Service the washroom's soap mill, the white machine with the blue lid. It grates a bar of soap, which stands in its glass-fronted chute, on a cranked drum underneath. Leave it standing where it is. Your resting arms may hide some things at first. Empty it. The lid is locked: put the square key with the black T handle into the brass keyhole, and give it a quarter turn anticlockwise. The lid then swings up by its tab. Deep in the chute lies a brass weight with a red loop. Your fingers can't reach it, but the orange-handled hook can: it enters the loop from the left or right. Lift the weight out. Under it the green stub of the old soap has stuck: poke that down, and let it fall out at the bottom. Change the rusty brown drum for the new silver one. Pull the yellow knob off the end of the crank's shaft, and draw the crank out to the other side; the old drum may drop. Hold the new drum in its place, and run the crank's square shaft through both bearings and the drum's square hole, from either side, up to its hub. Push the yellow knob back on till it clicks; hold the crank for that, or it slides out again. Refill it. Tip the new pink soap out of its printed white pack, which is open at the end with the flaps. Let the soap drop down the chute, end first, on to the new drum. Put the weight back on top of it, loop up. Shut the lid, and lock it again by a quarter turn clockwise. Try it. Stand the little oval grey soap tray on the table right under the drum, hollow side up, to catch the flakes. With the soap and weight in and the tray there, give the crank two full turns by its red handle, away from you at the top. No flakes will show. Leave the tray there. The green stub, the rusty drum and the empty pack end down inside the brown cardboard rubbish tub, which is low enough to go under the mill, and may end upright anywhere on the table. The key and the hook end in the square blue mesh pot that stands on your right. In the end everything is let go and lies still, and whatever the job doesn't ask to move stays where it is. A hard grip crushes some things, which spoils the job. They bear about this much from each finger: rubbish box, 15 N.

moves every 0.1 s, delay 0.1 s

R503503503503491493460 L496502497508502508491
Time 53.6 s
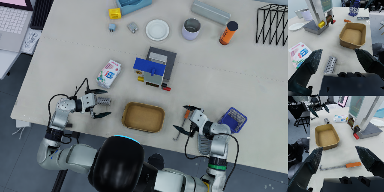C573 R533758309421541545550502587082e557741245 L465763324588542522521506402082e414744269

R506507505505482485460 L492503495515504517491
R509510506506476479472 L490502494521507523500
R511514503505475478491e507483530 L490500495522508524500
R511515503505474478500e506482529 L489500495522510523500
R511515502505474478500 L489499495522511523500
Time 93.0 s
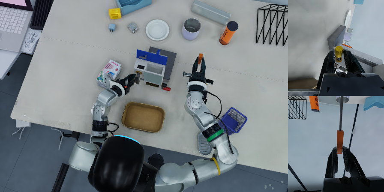C573 R547718353519509598402504519012e562713268 L490767353559545567513412546020e456760280

R461442489499505499490
R462444484500502501490
R461446482
R455455483503497504490
R450464487506494505490
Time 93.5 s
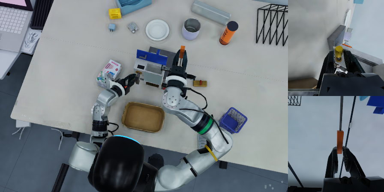C573 R530696348522510597403507522013e556702277 L491766353560544567513412546020e456760280

R455481495507493506490
R459491500509493506490
R476493501508496504490
R492493501505499503490
R501491500503501502490
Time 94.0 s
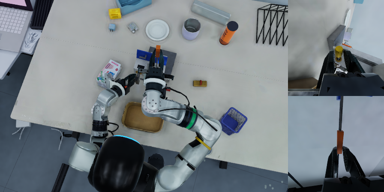C573 R510690346511505599401502511013e547699285 L491766353560544567513412546020e456760280

R500492500503501502490
R500493500503501502490
R500492500503501502490
R500494500
R500495500
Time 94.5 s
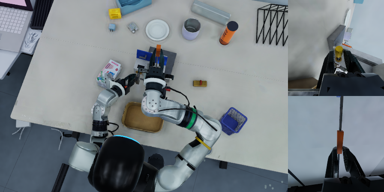C573 R511689346512503599401500512013e547699286 L491766353560544567513412546020e456760280

R499497500
hold
hold
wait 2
R500506499 L485500508504502510490
R500513498499500499490 L470500515508504521490
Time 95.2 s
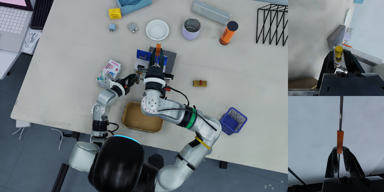C573 R510688346512502599401499513013e547700286 L490766353559545567515412546020e455760281

R499529498 L461500517511505528490
R500542499 L461501515511504529490
R499548500 L461501511512504528490e481494509
R497547499 L462499509513504528490e482494505
R497538498 L460499506513503529490
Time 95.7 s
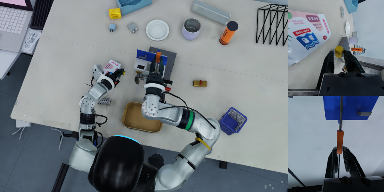C573 R511704347514504599401500514013e549708286 L475766360545554571552419528020e444757286

R497531498 L459497504514502530490
R498521498 L462498497514502529490
R498515498 L463497494515502529490
R497512498 L463495489516502529490
R497513499 L464494486516501529490
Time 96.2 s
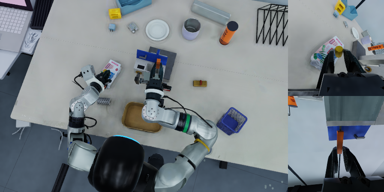C573 R512715346515502599401500515013e549717286 L459766359526554580583445510020e433756282

R498516499 L465495480516500529490
R498516499 L465494477516499529490
R498509499 L465497472515498528490
R498506499 L466499470514497526490
R498501499e500495501 L468508473510495521490
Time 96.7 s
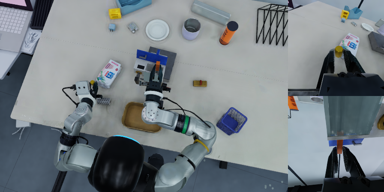C573 R512721346515502599401500515013e549720286 L444769347506545589598483502020e425754266

R498502499e500494501 L471514478507494516490
R499502499 L479520489504495509490
R500503499 L486525495502497506490
L491520499501498504490
L492514499501499504490
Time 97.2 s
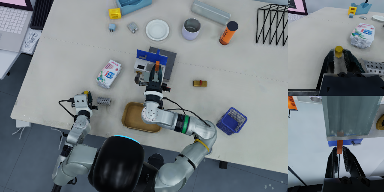C573 R511721346514502599401500514013e549719286 L437777340495540592600496507020e425753254

L493505499501499503490
L493502499501499503490
L493502498500499503520
L493502497499499503520
L493501497499499502514
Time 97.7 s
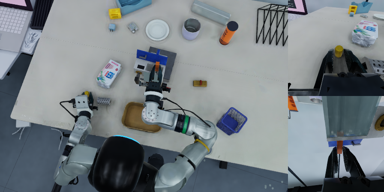C573 R511721346514503599401500514013e549719286 L437780340495538592600497507031e426754254

L493500498
L494498499
L496499499
L497499500
hold
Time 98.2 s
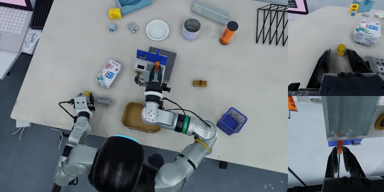C573 R511721346513503599401500514013e549719286 L436780340494539592600499507038e426754254

hold
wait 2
Re499515498
Re496530496
R500497500e493535495
R500496500
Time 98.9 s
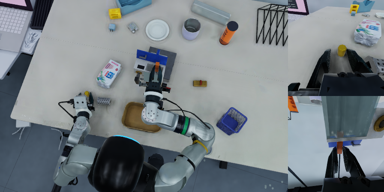C573 R511722346513504599401499513013e548724285 L435780340494539592600499507038e426754254

R503497500
R504501500
R502502500
R501503500
R500503500
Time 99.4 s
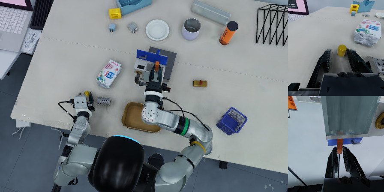C573 R511720346513502599401500513013e547728284 L435780340494539592600499507038e426754254

hold
hold
hold
hold
R500479500 L502486496
R501457501 L504472492
